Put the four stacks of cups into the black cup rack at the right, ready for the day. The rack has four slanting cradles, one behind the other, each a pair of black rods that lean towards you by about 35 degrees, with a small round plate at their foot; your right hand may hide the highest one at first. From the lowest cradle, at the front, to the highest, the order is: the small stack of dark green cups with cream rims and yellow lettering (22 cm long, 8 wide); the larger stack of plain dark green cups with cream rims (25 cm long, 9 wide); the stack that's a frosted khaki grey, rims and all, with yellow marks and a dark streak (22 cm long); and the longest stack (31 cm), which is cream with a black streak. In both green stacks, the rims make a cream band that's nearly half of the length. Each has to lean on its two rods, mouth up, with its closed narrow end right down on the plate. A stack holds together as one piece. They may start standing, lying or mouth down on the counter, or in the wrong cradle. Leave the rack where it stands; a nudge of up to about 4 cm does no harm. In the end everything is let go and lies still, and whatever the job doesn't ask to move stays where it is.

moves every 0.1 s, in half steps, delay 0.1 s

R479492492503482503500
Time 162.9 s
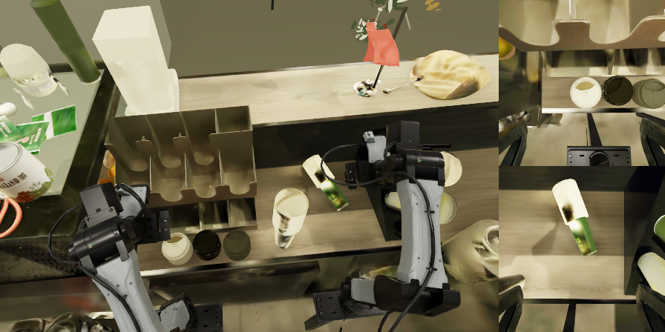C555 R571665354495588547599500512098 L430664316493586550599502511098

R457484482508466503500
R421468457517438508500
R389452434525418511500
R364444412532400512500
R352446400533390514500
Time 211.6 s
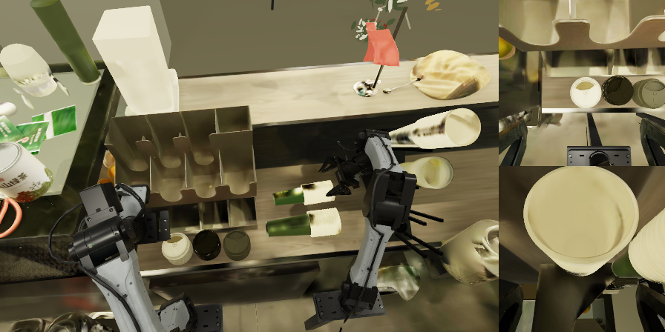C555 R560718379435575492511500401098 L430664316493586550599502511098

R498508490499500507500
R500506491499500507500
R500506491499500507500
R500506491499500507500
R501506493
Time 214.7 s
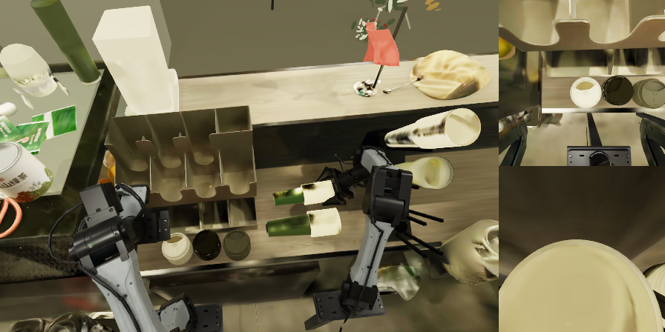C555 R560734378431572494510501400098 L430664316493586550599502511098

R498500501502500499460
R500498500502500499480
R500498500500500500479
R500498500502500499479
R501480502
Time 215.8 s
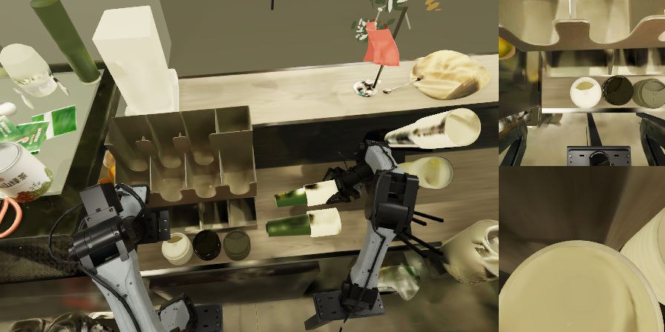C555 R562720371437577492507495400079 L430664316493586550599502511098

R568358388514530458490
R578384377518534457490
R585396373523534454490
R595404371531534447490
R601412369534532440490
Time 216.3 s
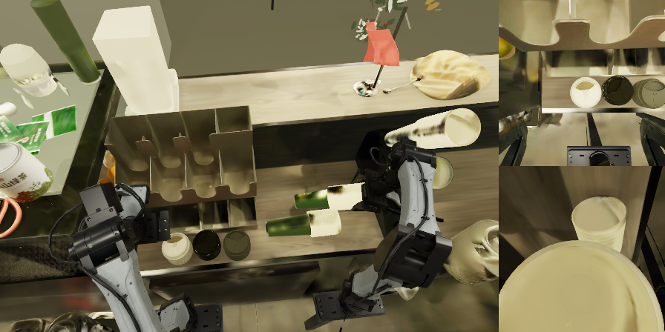C555 R577692349461591516486512402079 L430664316493586550599502511098

R607426364530534431490
R612436359522534427490
R610452351501544429490
R611462347487552433490
R600476358477562453490
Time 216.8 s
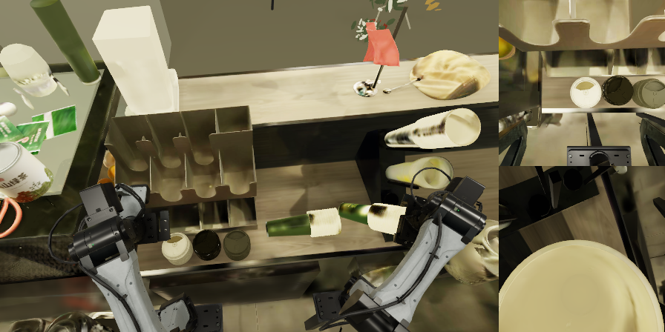C555 R599676321511592539466540415079 L430664316493586550599502511098

R593480370473568470490
R571484409477552484490
R552482439484538490490
R532476468491520491490
R520472480495512489490
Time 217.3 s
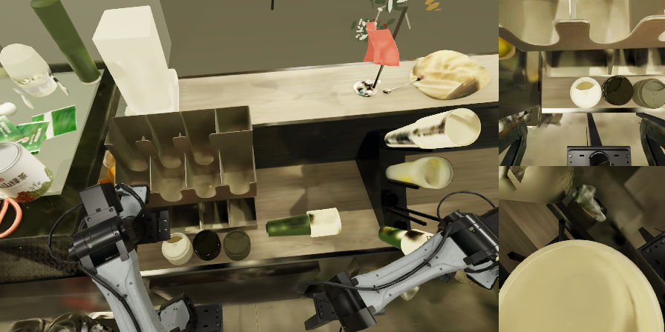C555 R615676301531593518441534427079 L430664316493586550599502511098

R511470486499508487490
R509470487499506487490
R508470488499506487490
R508470490499504487490
R505478491498504490490
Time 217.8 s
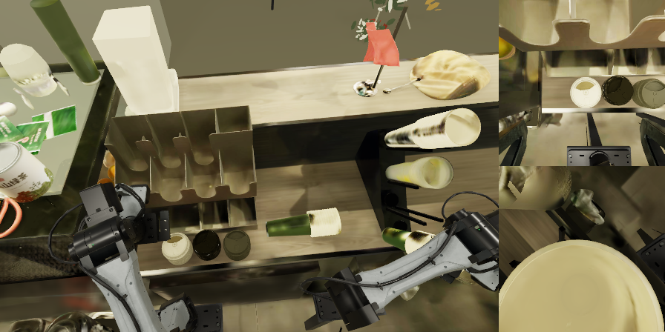C555 R616674301534593517440535428079 L430664316493586550599502511098

R501488493498504495490
R499494494
R499496498
hold
hold
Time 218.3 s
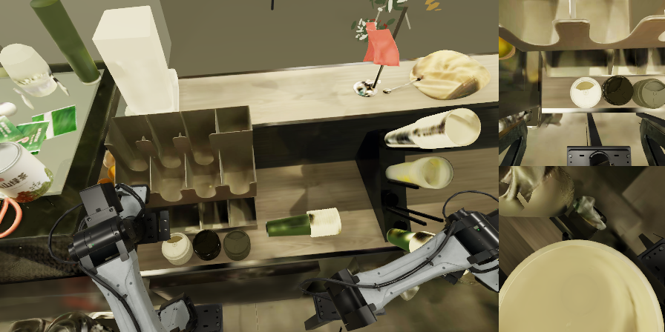C555 R616672299537592515440536429079 L430664316493586550599502511098

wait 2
R512502492503516501490
R526504484503536503490
R549510491507554501490
R570516499509566500490
R562538520511562506490
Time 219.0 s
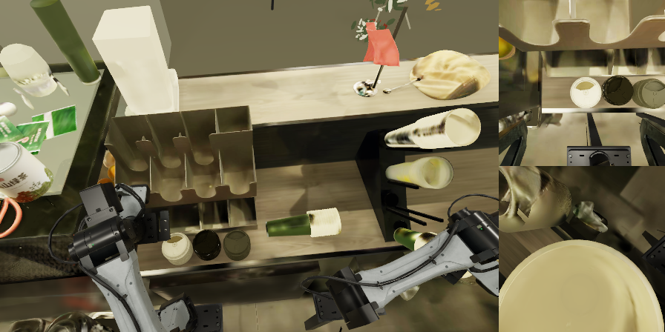C555 R620672298540591511429538441079 L430664316493586550599502511098

R543560537510556513490
R519580546505544522490
R502592543502540528490
R499588536499534527490
R501580530499530522490
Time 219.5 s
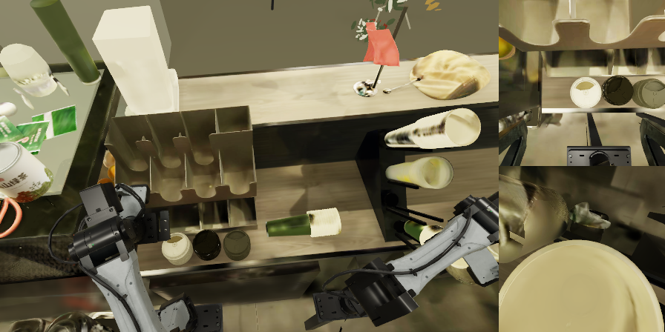C555 R627683305532595504412532465079 L430664316493586550599502511098

R499566522497522519490
R497556519496516515490
R496542511496508511490
R495532504495504509490
R494526501494502507490
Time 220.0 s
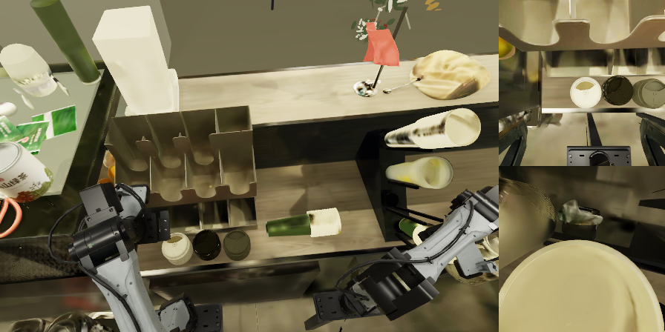C555 R628691310525597501406525476079 L430664316493586550599502511098

R494526501494500507490
R494524501496500506490
R495524498496500506490
R496520500495498504490
R498512501
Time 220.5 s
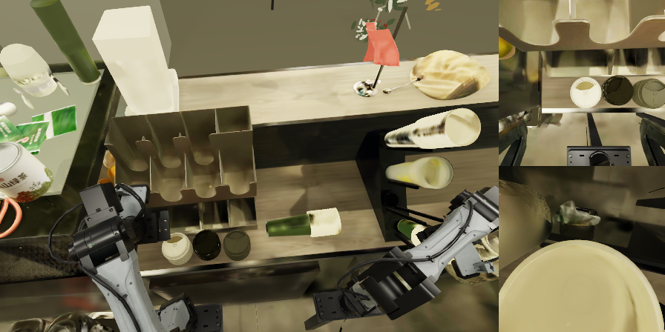C555 R627693310523597500405523477079 L430664316493586550599502511098

R499508498
R501504497
R501502497
R500502496
R500502496
R500502496
R500502496
R500502496
R500502496
R500500496
R500500496
R501500497497500499520
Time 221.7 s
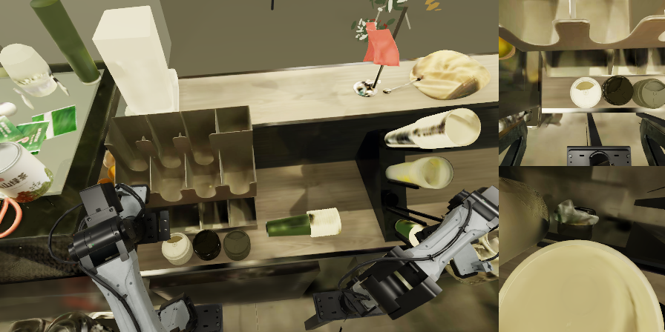C555 R627694310522597500405522476079 L430664316493586550599502511098

R501500497498500501520
R501500497500500500516
R498498505
R497498508
R497498508
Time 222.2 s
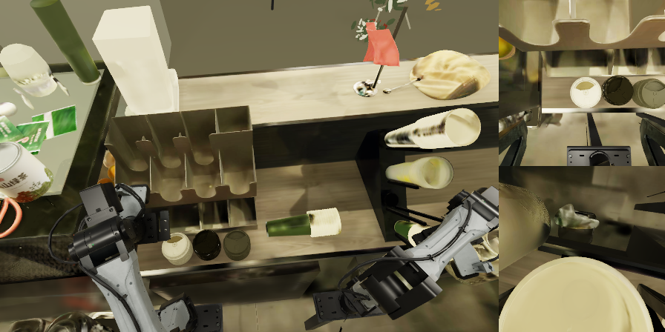C555 R627694309523597498406522476098 L430664316493586550599502511098

R494480507503492497500
R492462506501486493500
R486434504502480484500
R485408505503474477500
R469396510508466474500
R454398514509458476500
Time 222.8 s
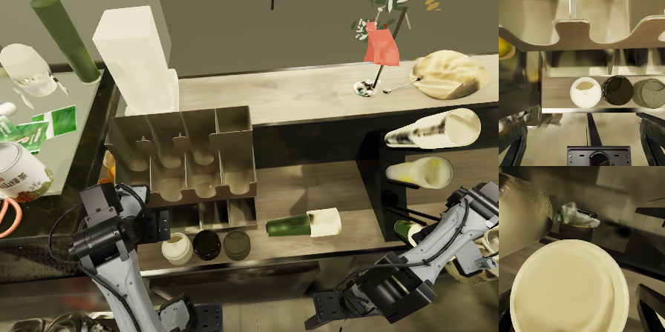C555 R624687310527596500409526466098 L430664316493586550599502511098

R424428536517440490500
R402454555523426503500
R372492576527408525500
R351520587527396540500
R337546585521390556500
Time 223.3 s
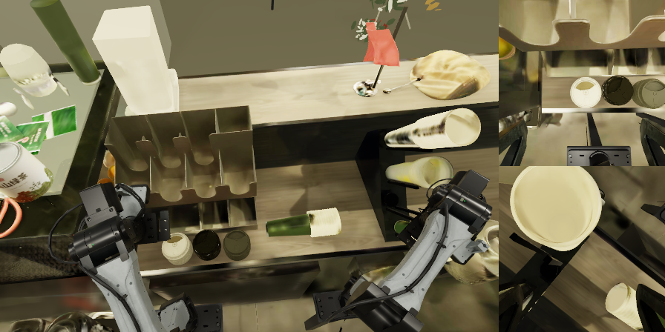C555 R607678319522595521431530434098 L430664316493586550599502511098

R329560578514388566500
R330564570513390573500
R333566567513390577500
R350566566520400583500
R364566568526410587500
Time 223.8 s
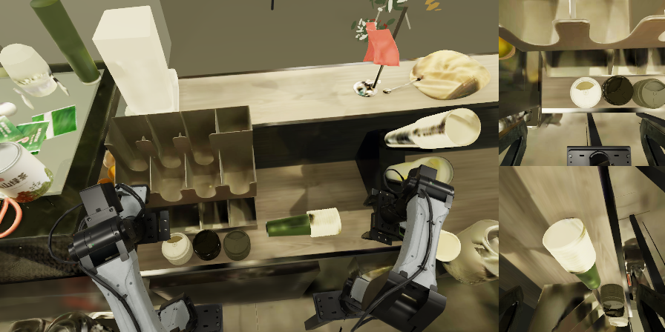C555 R577694333464592518482512402098 L430664316493586550599502511098

R400582561519438577500
R430594554512464565500
R458578539510482542500
R470556527512492526500
R478520519511496515500
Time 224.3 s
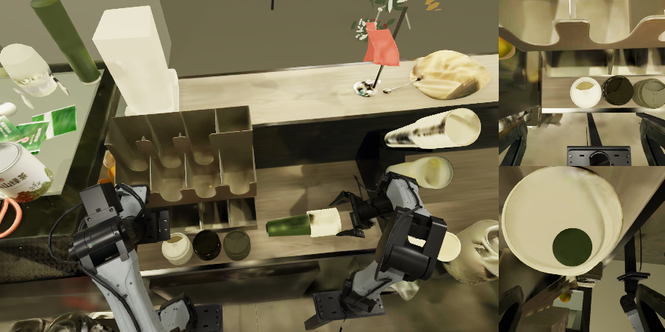C555 R562716343429571503509513401098 L430664316493586550599502511098

R481502511508498512500
R484494507505500511500
R485494507504500509500
R487492506504500509500
R487492506504500509500
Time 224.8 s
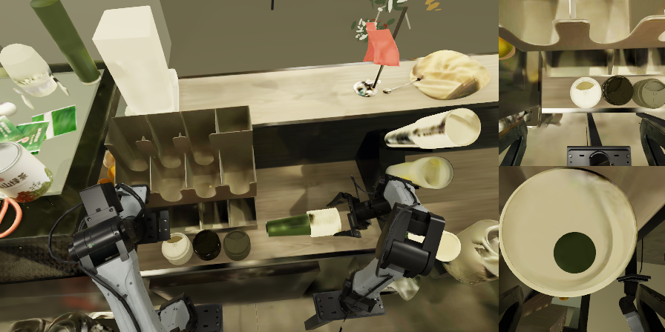C555 R561718344427569503510516402098 L430664316493586550599502511098

R490494507503500507500
R493498503
R496500502
hold
hold
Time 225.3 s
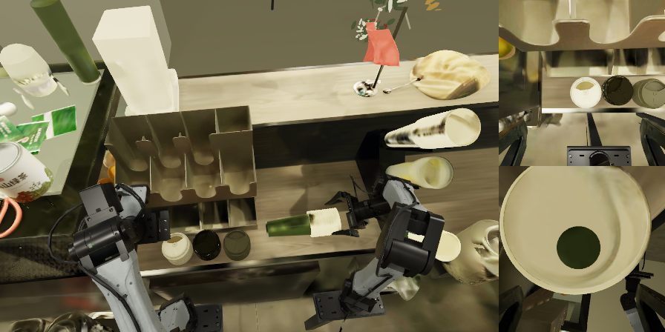C555 R560718345425566505510518402098 L430664316493586550599502511098

hold
R499514503497502499500
R498526505
R496540506
R494546507
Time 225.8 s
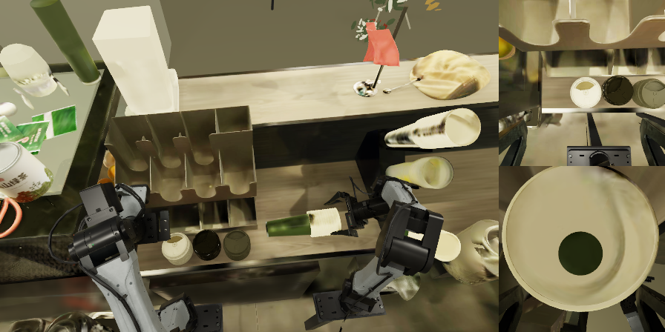C555 R559720346425566505510519402098 L430664316493586550599502511098

R494548505495502502500
R495546504495502502500
R497538503
R498530505
R497516503
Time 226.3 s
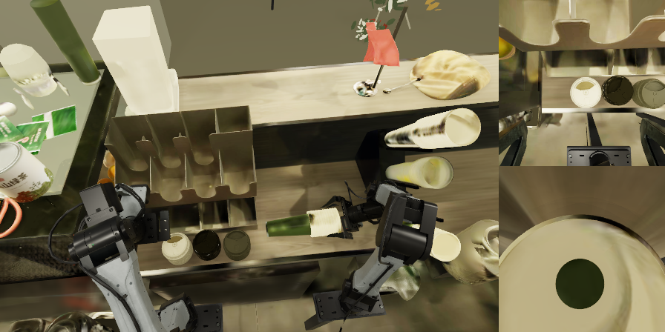C555 R559730347425566505510519402098 L430664316493586550599502511098

R498506501
hold
hold
hold
R500500500497502499472
R500500500499502498472
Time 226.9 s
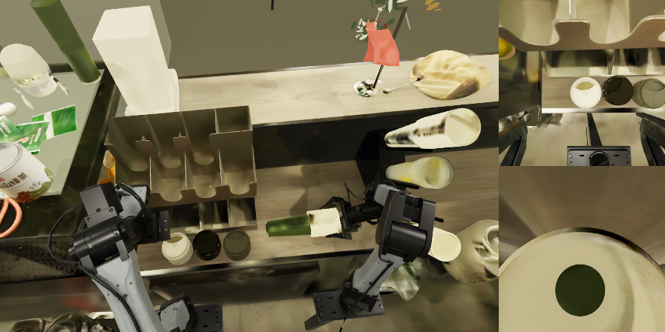C555 R559732348425566504510518402095 L430664316493586550599502511098

R500500500499502498479
R500500500499500498479
R500500500502500499479
R501480502
R502462504504498498490
